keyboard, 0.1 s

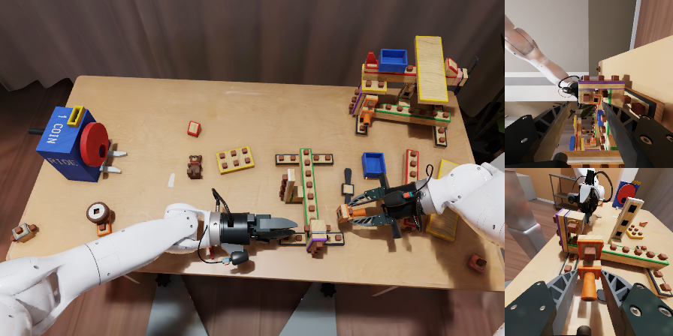R 234 760 281, -81 59 -1, -12 -15 98, 30. L 87 733 239, 100 0 1, 0 100 1, 49. Camera 829, 0 88 47, 100 0 0

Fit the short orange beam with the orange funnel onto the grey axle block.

R> a1 f1 s2 k1 e1 j1 x30
